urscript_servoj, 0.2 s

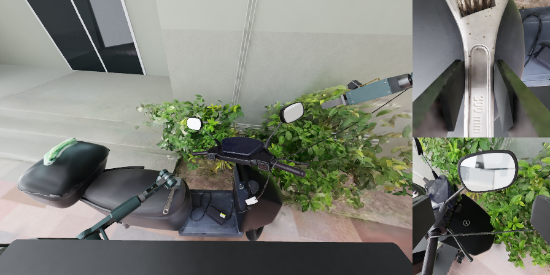R joints -9 11 41 -100 99 80 -1, 566 -491 1366, 58 32 -75, 42 -90 -5, 80. L joints -98 -93 131 -72 5 73 -37, 517 224 735, 18 2 -98, -9 -99 -4, 23. Torso joints 216. Base. Camera 108 -1 1624, 72 0 -70, 1 -100 1
servoj([-0.1513, 0.1990, 0.7087, -1.7437, 1.7208, 1.4043, -0.0216]) # right
rq_move(0) # right
servoj([-1.7096, -1.6271, 2.2936, -1.2651, 0.0900, 1.2812, -0.6493]) # left
rq_move(181) # left
set_torso([0.216])
set_base([0.000, 0.000, 0.0000])

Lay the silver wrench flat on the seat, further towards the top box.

servoj([-0.1513, 0.1999, 0.7087, -1.7414, 1.7208, 1.4043, -0.0216]) # right
servoj([-1.7056, -1.6082, 2.2873, -1.2911, 0.0754, 1.2863, -0.6383]) # left
rq_move(255) # left
set_base([0.000, 0.000, -0.0001])
